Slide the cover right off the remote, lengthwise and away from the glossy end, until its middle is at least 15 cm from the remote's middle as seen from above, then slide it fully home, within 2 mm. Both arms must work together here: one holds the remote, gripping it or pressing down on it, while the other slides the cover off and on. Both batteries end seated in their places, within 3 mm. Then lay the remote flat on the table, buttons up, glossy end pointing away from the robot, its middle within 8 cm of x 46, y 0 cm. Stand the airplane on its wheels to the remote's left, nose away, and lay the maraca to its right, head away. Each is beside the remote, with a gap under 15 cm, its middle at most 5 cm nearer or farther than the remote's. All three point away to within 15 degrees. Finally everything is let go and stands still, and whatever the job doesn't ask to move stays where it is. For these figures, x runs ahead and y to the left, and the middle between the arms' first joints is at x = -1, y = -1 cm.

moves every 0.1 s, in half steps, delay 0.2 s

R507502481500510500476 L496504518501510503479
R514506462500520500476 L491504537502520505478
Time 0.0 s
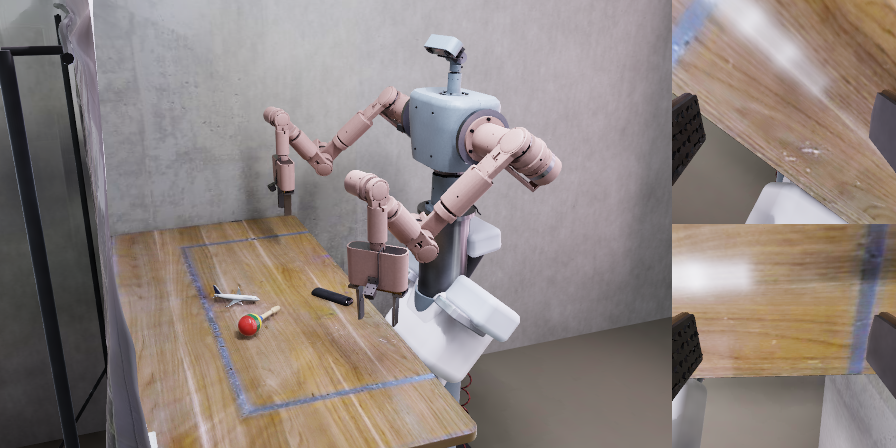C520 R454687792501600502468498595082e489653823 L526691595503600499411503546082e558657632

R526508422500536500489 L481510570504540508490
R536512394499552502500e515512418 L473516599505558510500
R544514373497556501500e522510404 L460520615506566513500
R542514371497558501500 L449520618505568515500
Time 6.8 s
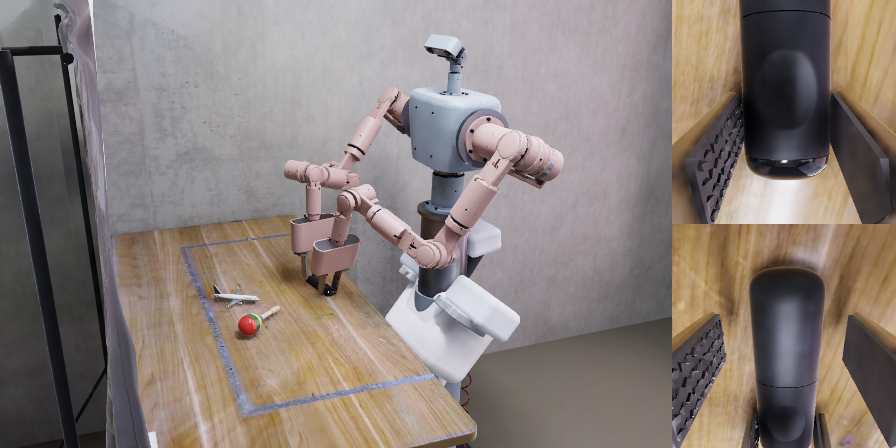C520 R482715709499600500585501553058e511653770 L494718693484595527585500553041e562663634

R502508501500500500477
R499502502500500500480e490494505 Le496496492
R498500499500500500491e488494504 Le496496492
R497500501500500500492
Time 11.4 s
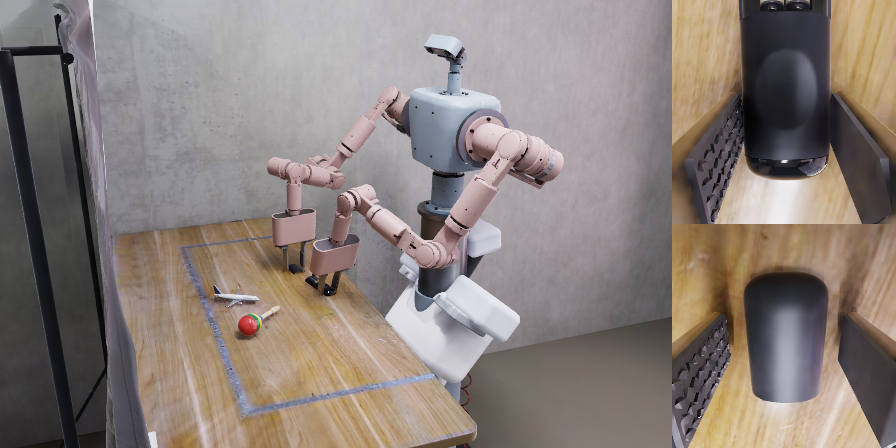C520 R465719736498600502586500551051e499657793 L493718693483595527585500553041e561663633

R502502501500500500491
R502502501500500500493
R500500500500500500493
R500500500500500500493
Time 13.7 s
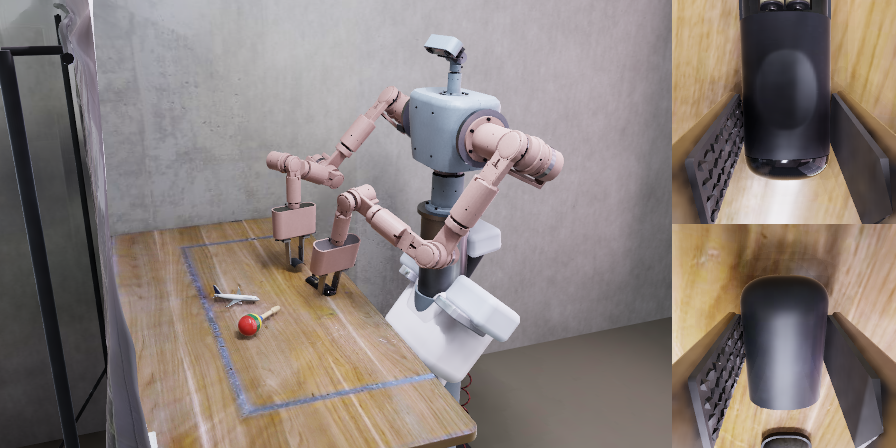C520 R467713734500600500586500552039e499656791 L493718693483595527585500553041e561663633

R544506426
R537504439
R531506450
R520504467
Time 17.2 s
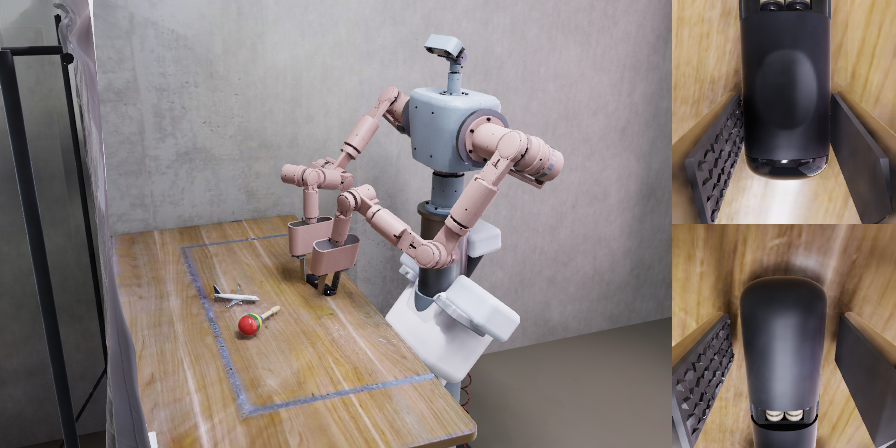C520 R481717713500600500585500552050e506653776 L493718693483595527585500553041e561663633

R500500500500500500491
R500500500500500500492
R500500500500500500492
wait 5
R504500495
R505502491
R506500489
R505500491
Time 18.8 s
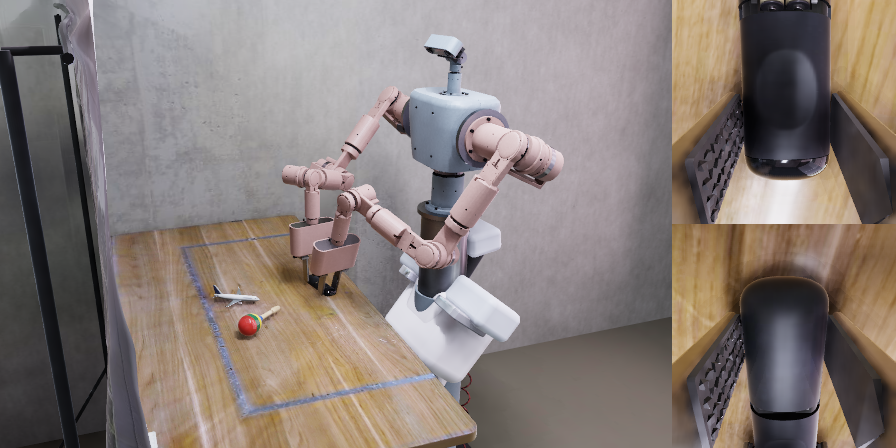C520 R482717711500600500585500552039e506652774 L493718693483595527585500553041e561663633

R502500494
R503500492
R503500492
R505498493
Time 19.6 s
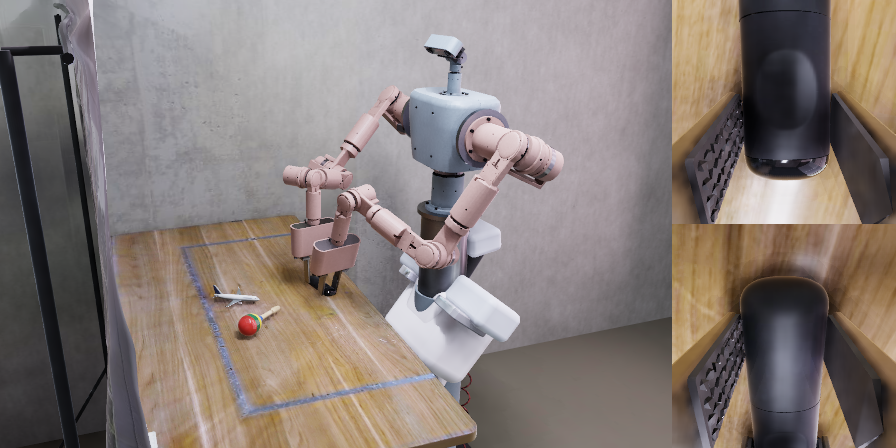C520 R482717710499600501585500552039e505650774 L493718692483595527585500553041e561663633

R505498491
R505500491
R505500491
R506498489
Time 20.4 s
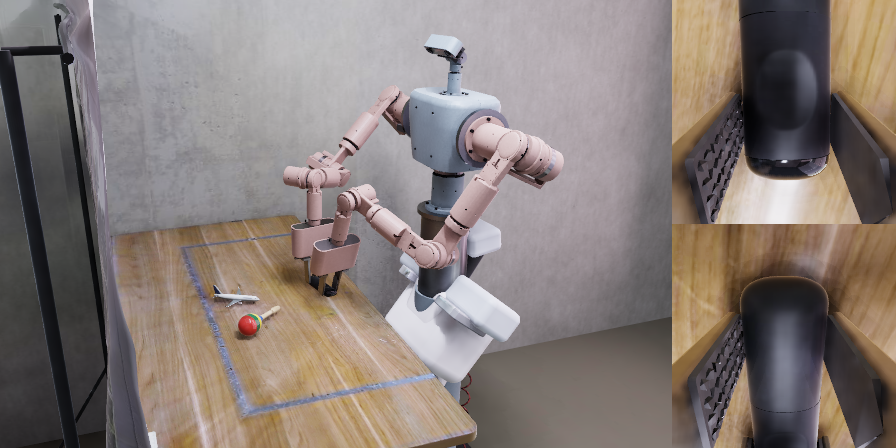C520 R483717709499600501585500552039e503648774 L494718692484595526585500553041e561663633

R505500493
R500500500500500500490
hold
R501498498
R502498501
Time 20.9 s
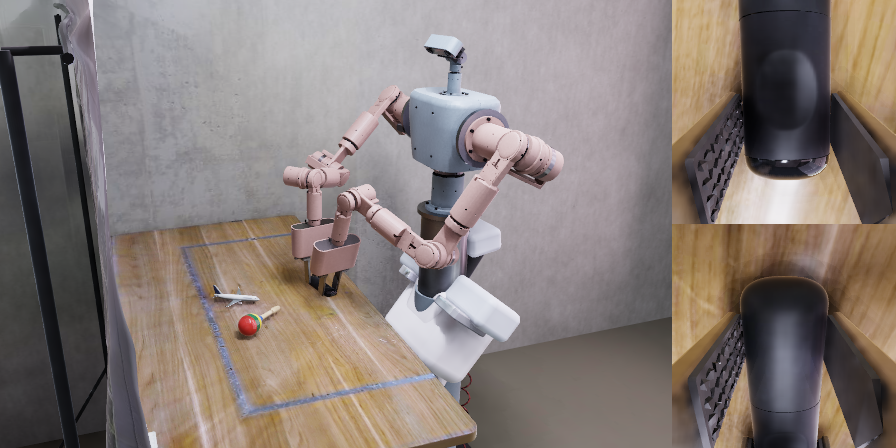C520 R483717709499600501585500552039e502648774 L494718692484595526585500553041e561663633

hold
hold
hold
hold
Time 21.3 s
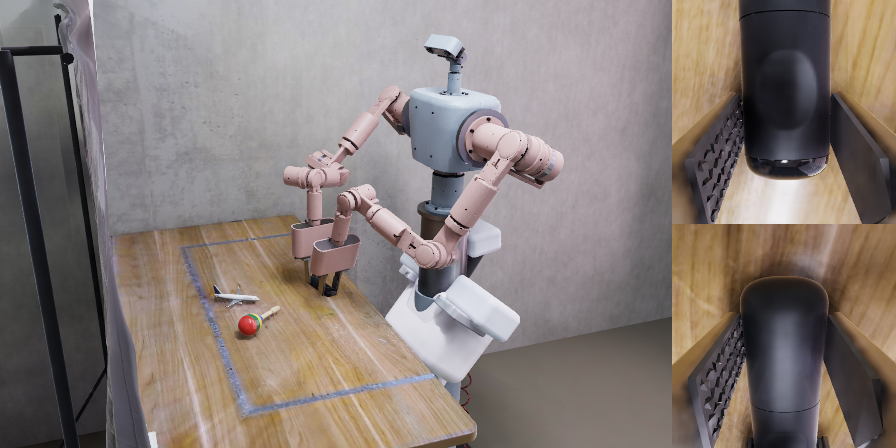C520 R483717709499600501585500552039e502648774 L494718692484595526585500552041e561663633

hold
R501500498500500500524
R501500498500500500524
R500500500500500500511
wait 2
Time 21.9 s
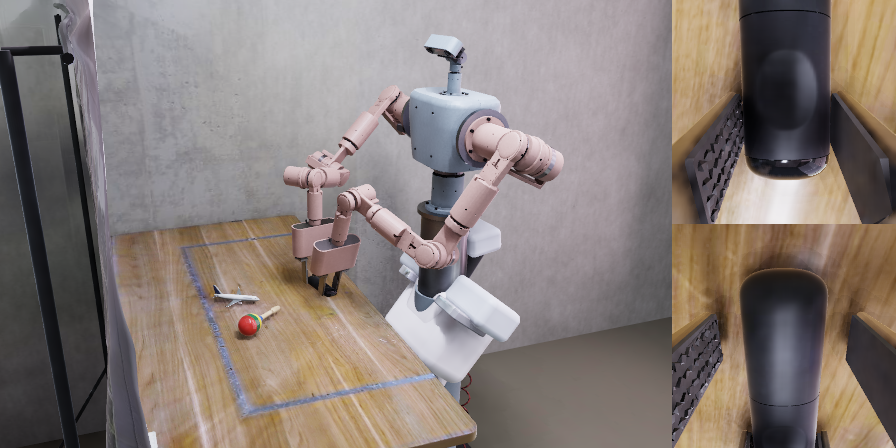C520 R483717709499600501585500552061e502648774 L494718692484595526585500552041e561663633

hold
R497490501500500500518 L500490500
R496480505500500500518 L499480502501500503490
R492458505490498492506 L494464504515498512490
R487440508479498486500 L490452505529496521490
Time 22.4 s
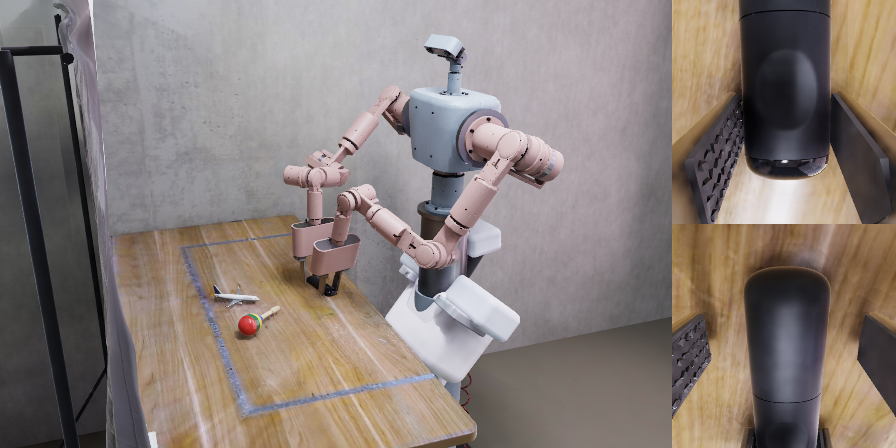C520 R483715709499600500585500552079e501648776 L494717692484595526585500552041e564664631

R477428511465498474500 L489452500544494531490
R473420509451494465500 L487452502554492539490
R468418512446496461500 L489456496559490538490
R470418513447498459500 L490458498559492538490
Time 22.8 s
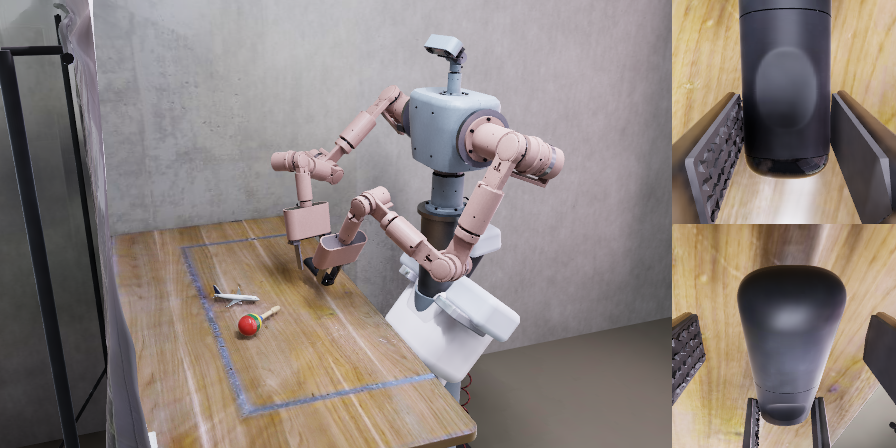C520 R480700709518595476582499557079e496649785 L491706694463577552584503555041e577672624

R471414511445496457500 L490456498560492541490
R471414511445496459500 L490456498560490539490
R472414507445496459500 L489458496558490534490
R474416508445496459500 L489460494557490531490
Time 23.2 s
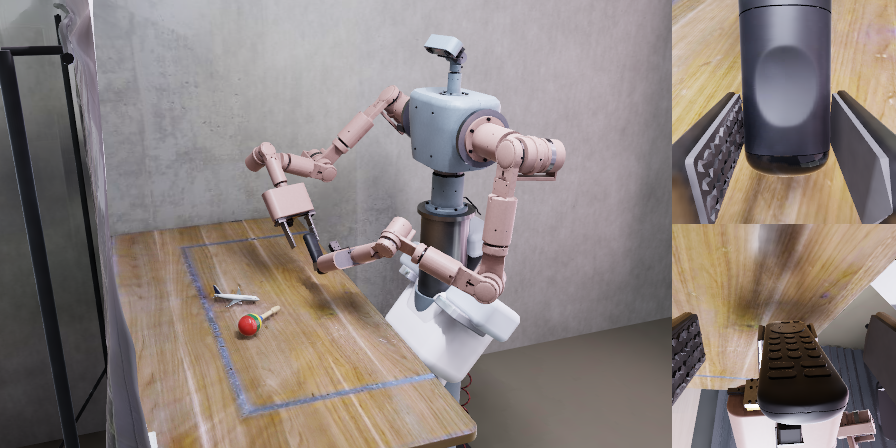C520 R475682711544569443579499561079e490650795 L488695696443534575581505559041e600681617

R491438490457498465500 L489470494543492522490
R507460475469498474500 L489474494535494515490
R531490456483498488500 L494482500519496505490
R543514445496500494500 L496492501509498499490
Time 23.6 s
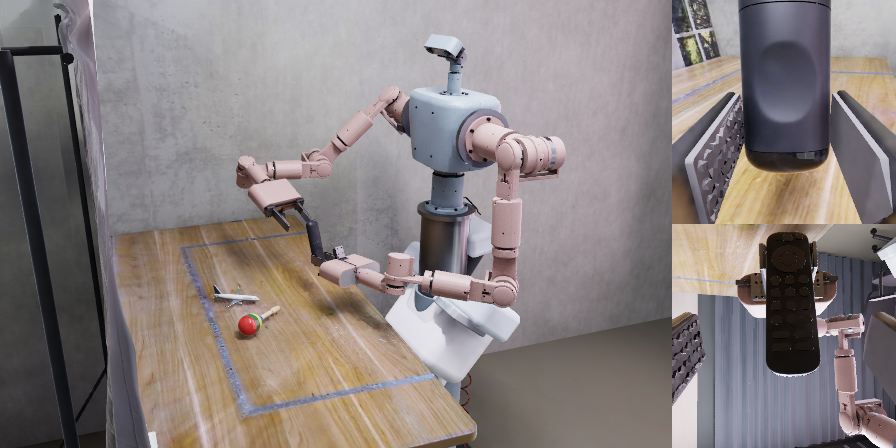C520 R473669709559536428577501564079e489648796 L486689695437499577577503563041e608682617

R540518455
R528514470
R514508486
R506502496
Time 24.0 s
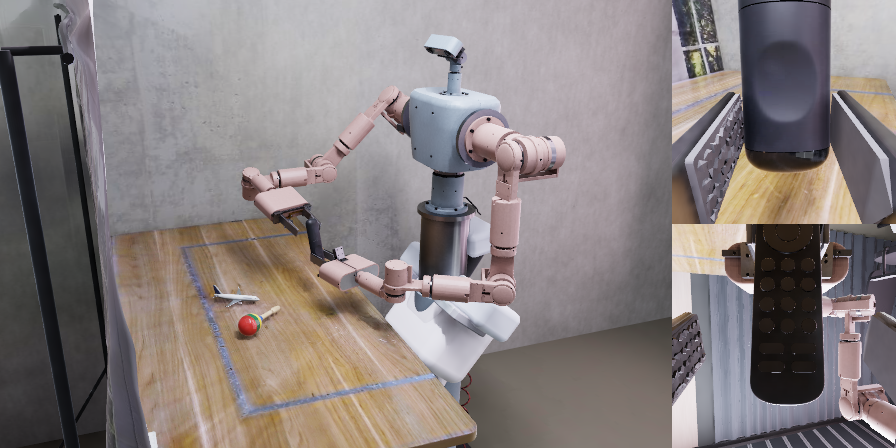C520 R480672701560532427577500564079e492651792 L486689695436497577577500564041e608683621

hold
hold
hold
R504504495500498500477
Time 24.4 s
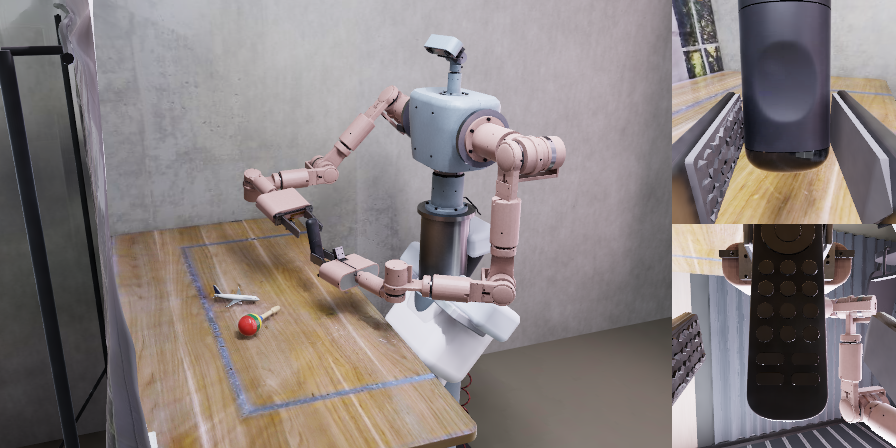C520 R481672700560532427577500564079e493651791 L486689695436497577577500564041e608683621

R507506492500498500477
R513508488501500498490
R517512483
R516512485
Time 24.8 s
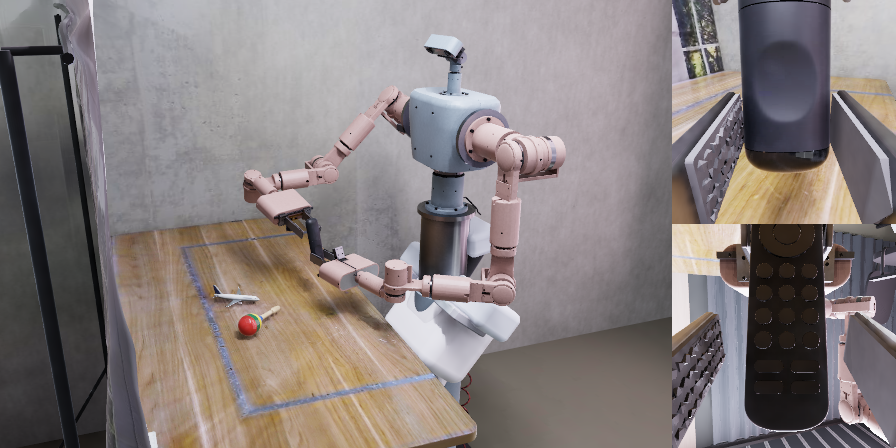C520 R482673699561532427577499564058e494651790 L486689695436497577577500564041e608683621

R511508487
R505502493501500498474
R503500499501498498474
R502500501500498500489
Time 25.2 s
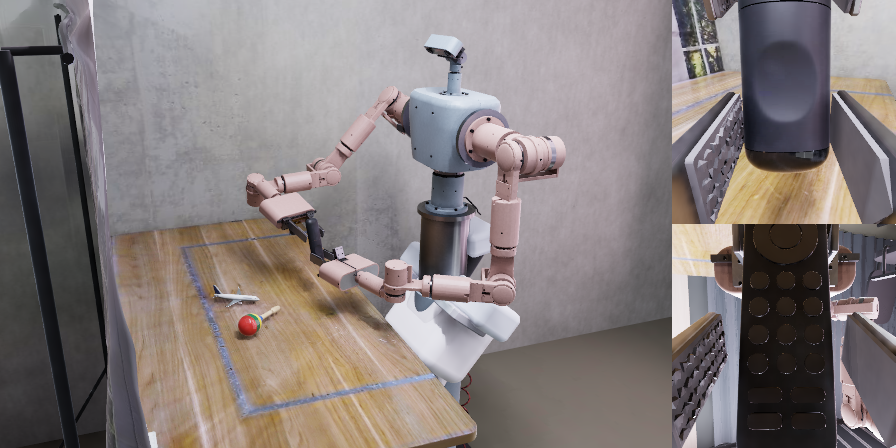C520 R484675696561532428577499564042e495652789 L486689695436497577577500564041e608683621

R500500500500500500490
R500500500500500500490
hold
hold
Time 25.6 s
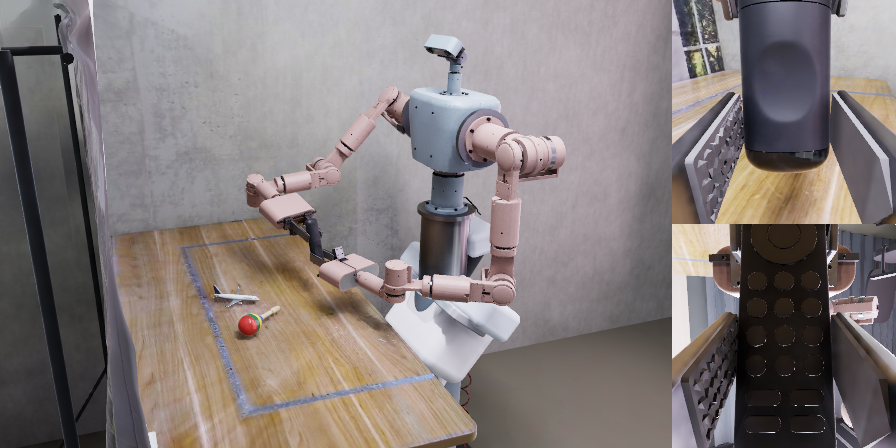C520 R484675696561532428577499564042e495652789 L486689695436497577577499564041e608683621

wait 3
L500500500500500500522
L500500500500500500522
L500500500500500500510
hold
hold
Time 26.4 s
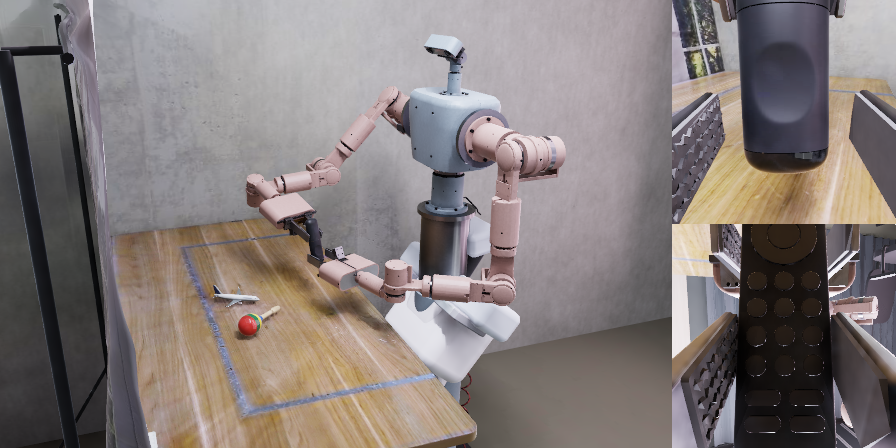C520 R484675696561532428577499564042e495652788 L486689695436497577577500564062e609683621

hold
R500506500503496510490 L509500488
R501512498504492518490 L516502478
R500524494508484537490 L533504450497500497500
R499534491513478552490 L544504425493500495500
R498536489517474559490 L539506393485500488500
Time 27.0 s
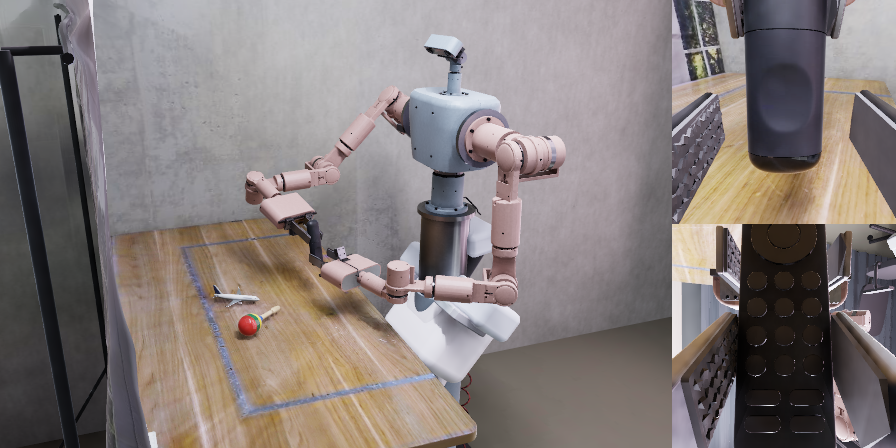C520 R485678696561543433572507569042e494649787 L489688690436497577577499564062e612682616

R500538489516472561490 L526504375479500482500
R500538489516472563490 L515502365469500480500
R499540491516472563490 L508500360467500480500e498440389
R498540489516470563490 L504498359464502481500e489436402
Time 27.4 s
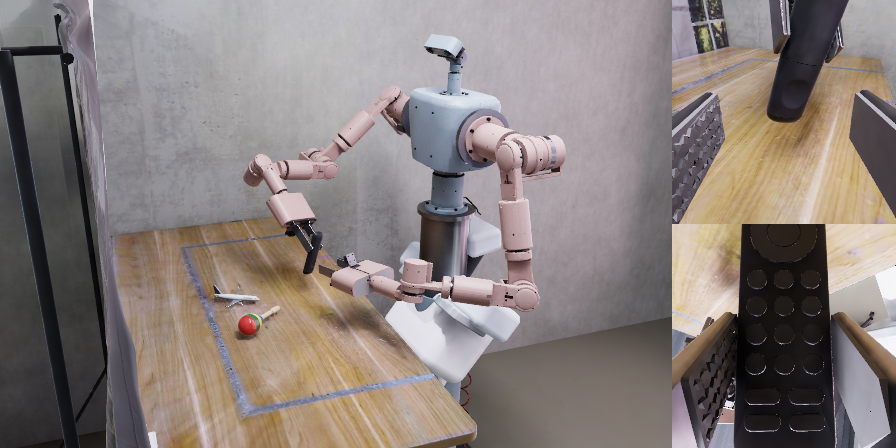C520 R484686694546574451550525583042e492645783 L496688667437515576577496564062e617675598

R498538489516470563490 L502496360467500480500
R498538489517472564490 L500494364469500480500
R498538489517472564490 L503496369470500478500
R500536487516470563490 L501496403478500484500
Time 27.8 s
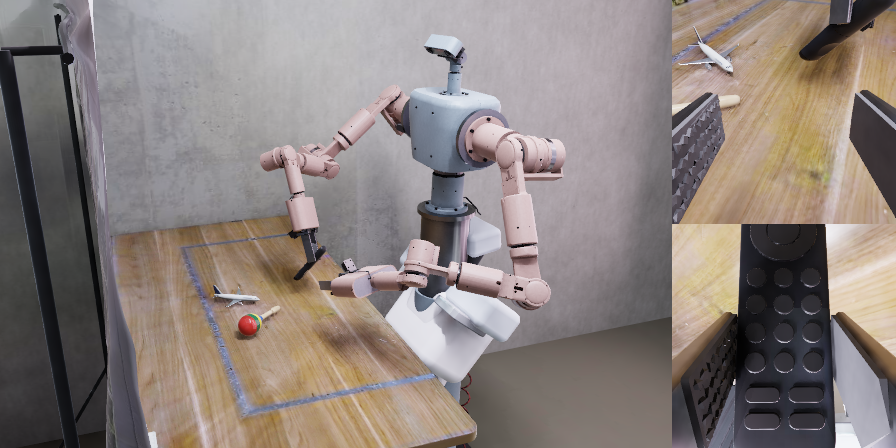C520 R483695692515594468518529594042e494644779 L497688640442541571577499564062e614662579

R500536487516470563490 L499494432484500490500e484468475
R500536487516470563490 L501498468493500495500e492490493
R501536485516470563490 L497496490
R502540488514474556490
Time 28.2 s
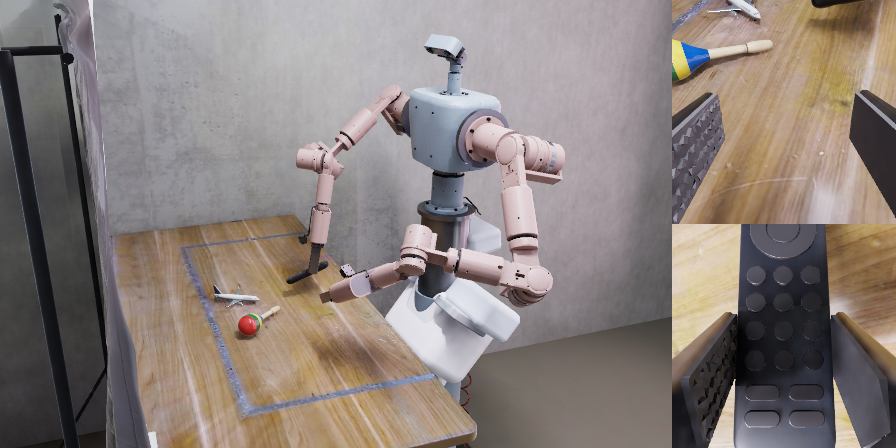C520 R482703690476595479486518597042e499644775 L497687624447554565577499564062e611653570

R504544489512476549490
R503548492509484533490
R504548495505492517490
R503532497502498507490
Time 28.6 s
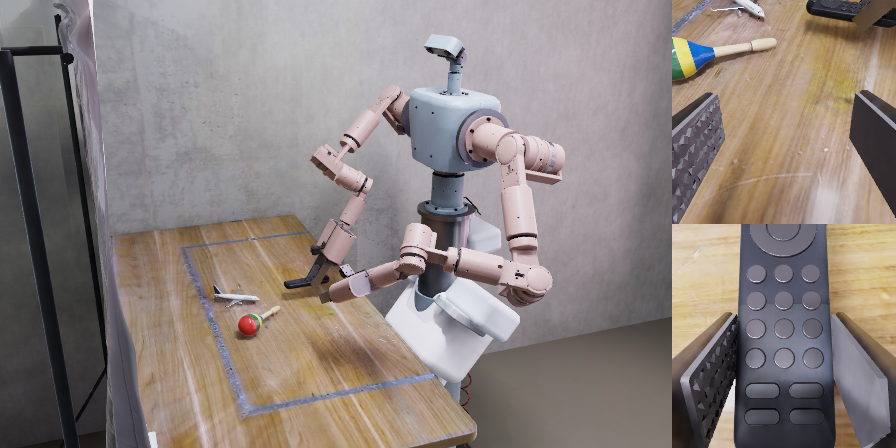C520 R482712688448583481467502594042e504647772 L497688624446554565577499564062e611653570

R503520499
R503508499500500500521
R500502500500500500521
R500500500500500500510e505510504
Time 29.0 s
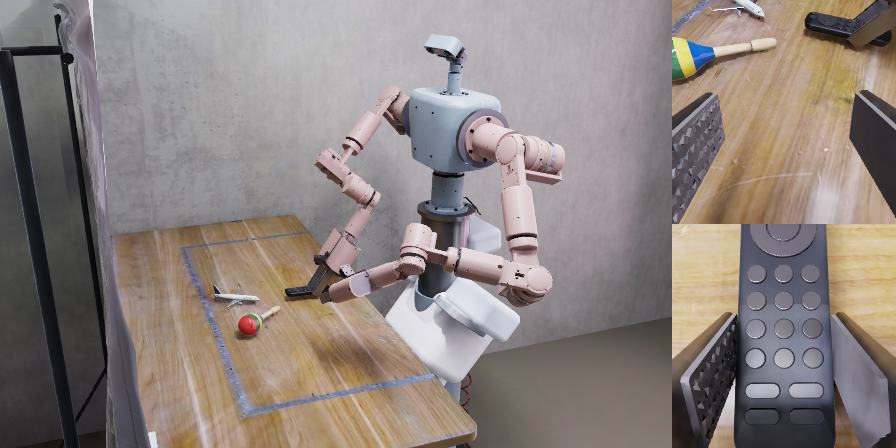C520 R483717688446582481466500594052e507649771 L497688624446554565577499564062e611653570

Re505510504
hold
hold
hold
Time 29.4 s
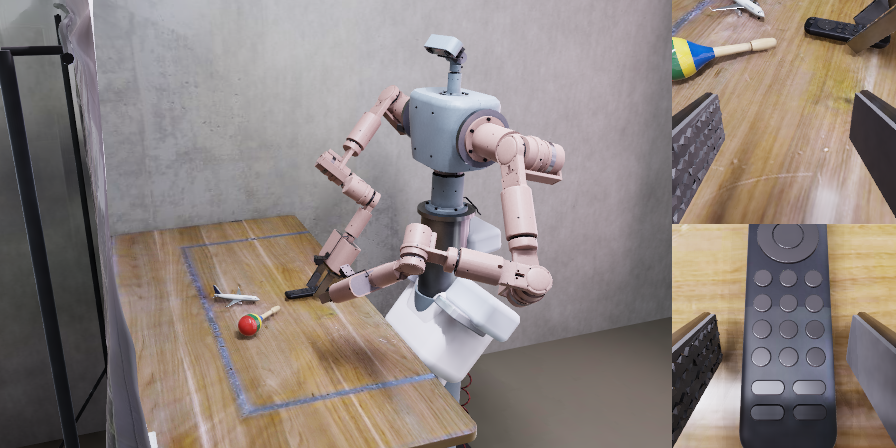C520 R483717687446582481466500594062e508650771 L497688624446554565577499564062e610653570

R505490504 L484502514499494497495
R511480504 L471504528500490494495
R510460520501500498500 L441508557502482490500
R507444534 L416512578502472484500
R480446561502500494500 L402512594501468485500
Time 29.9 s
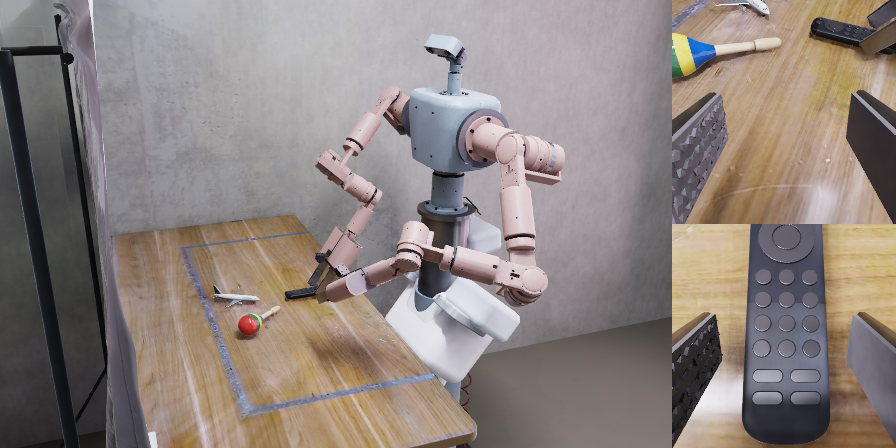C520 R485712689446582481466500594062e506649773 L491690629444557560570493571059e604656575

R457452582503500491500 L396510599501468485500e394554611
R436460600504502489500 L395510602503468486500e392548633
R428464604504502489500e439492593 L394508606505464487500
R425466607503502491500e444488597 L396510605504464489500
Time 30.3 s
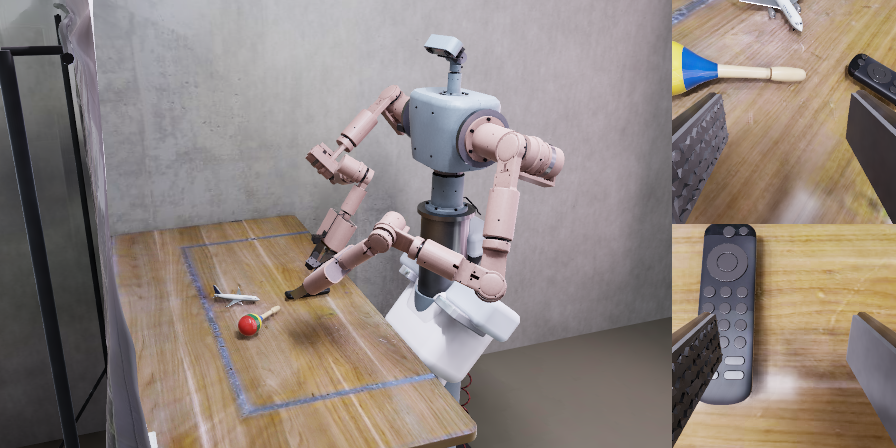C520 R479702704452586482465500594062e496647784 L470693647438564546548484586058e586663593

R430466606504502489500 L396508605504466489500
R429464608504502489500 L407514592503472491500
R427464608503502491500 L416518578504478495500
R431466603503502491500 L444520548503488499500
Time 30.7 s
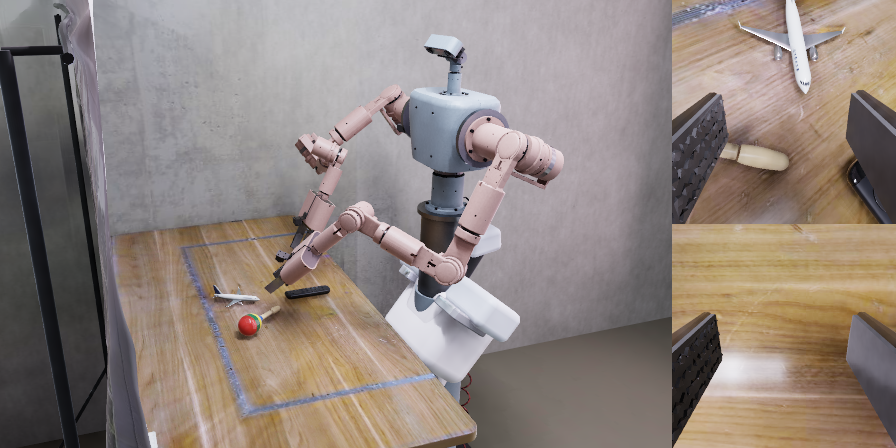C520 R465695725459590484465501594062e485642803 L450698666435569531522478595058e569665618

R434466600503502491500 L467516526e474478508
R450474573503502492500 L483508511e482482481
R465484551502504494500 L494504498
R483492524
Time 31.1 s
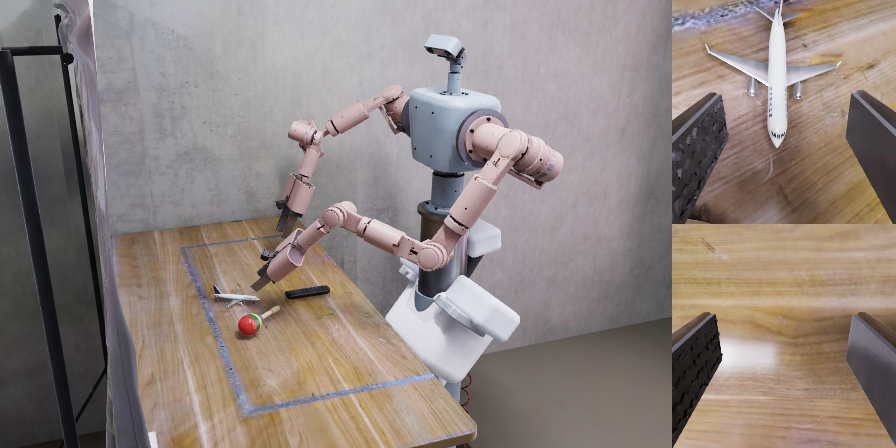C520 R453689744465593487466500594062e479637819 L442701673434569528517478596058e562662628

R493496508
hold
hold
hold
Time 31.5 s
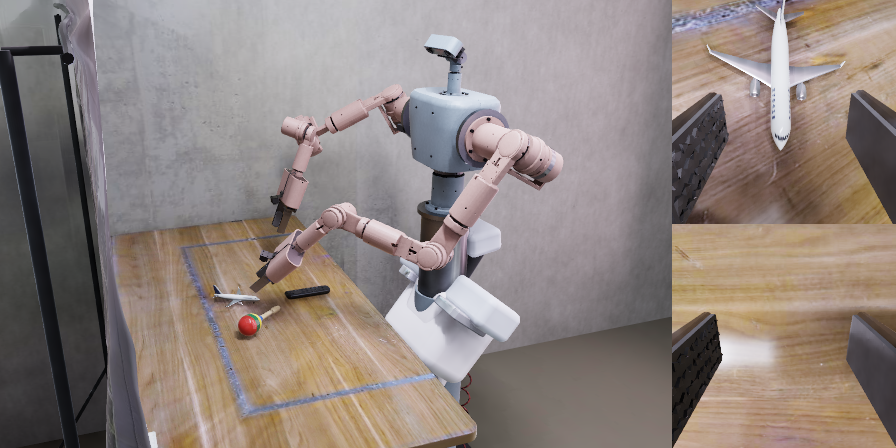C520 R451688747466593488467500594062e478635822 L441701672433569528517478596058e561661627

L495510502500500500482
L492520504500500500482
L483538507501498498492
L475550510e482484502
L474546514e477478498
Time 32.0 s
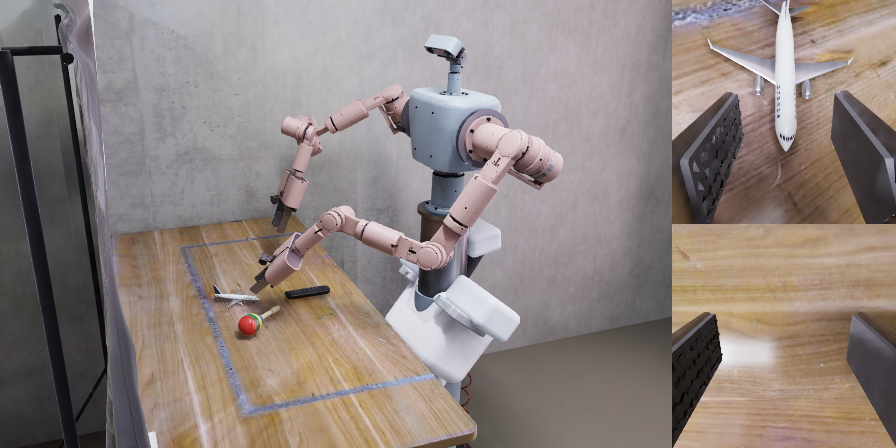C520 R451687747466593488467500594062e478635822 L440706673434570527516477596042e560660627

L473538509
L478526507497500501486
L485512507500500500486
L494508506500500500475e487486489
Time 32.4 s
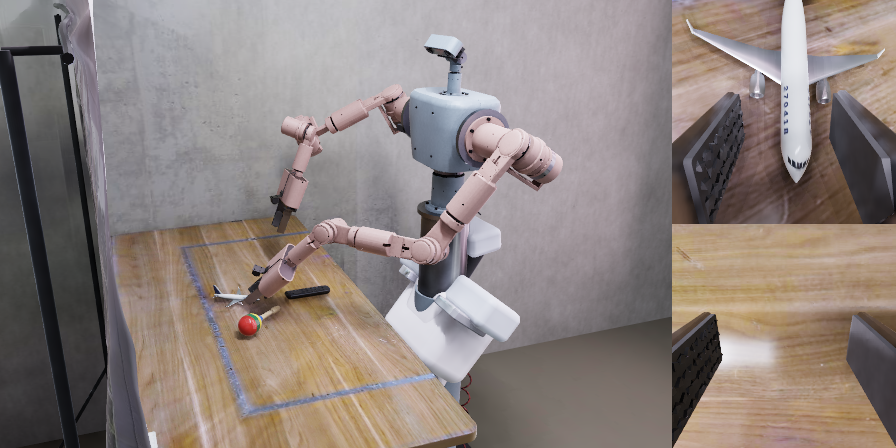C520 R451687747466593488467500594062e478635822 L435715674434570527515478596034e556657628

L497506503500500500479e491488484
L500504500497502501491
L499500496500500500494
L501500498500500500495
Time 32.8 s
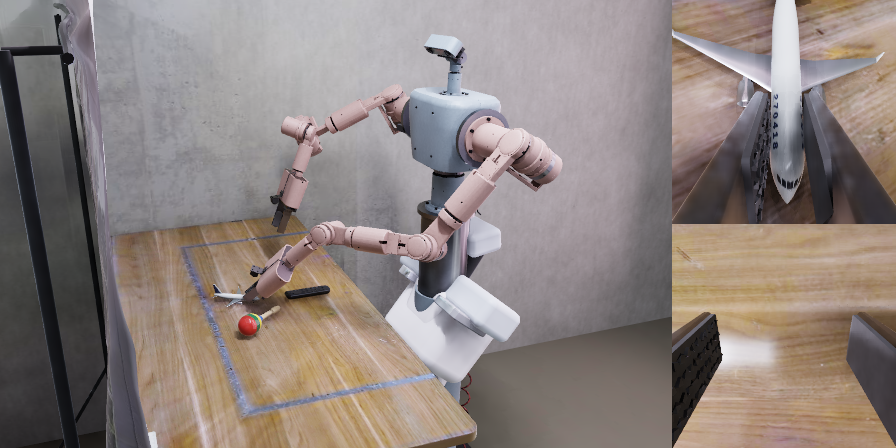C520 R451687747466593488467500594062e478635822 L433715676433569527516478596015e555655628

L500500500500500500495
hold
hold
L506492496500504500490
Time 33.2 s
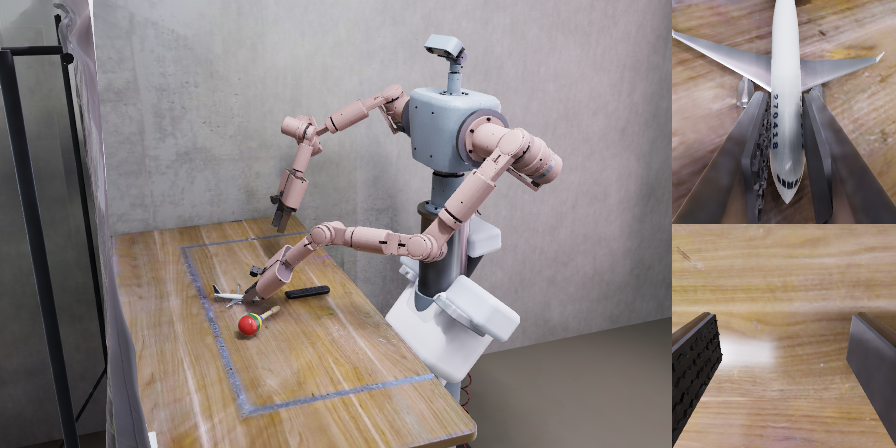C520 R451687747466593488467500594062e478635822 L433715676433569527516477596015e555655627

L513486494
L542476477500518500490
L570470466500532500490
L600482441501542498490
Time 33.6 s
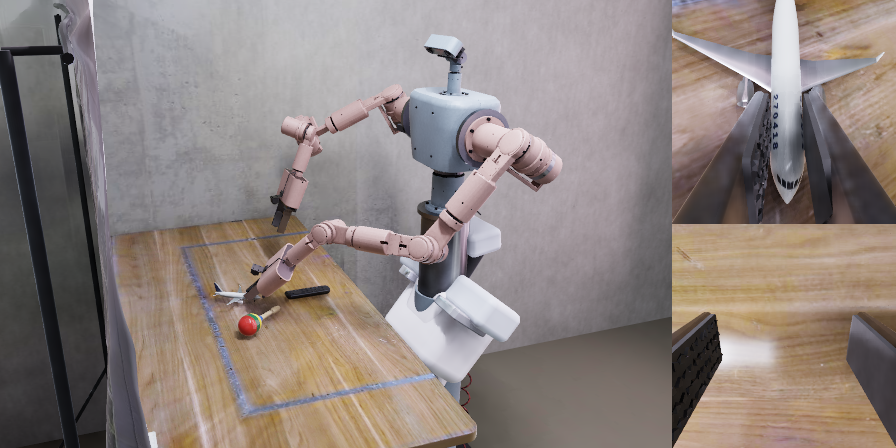C520 R451687747466593488467500594062e478635822 L437711676435569532524478595015e557655619

L617488434501550498490
L623494425501550498490e562482380
L622496427501550498490e559484407
L624500432501548496490
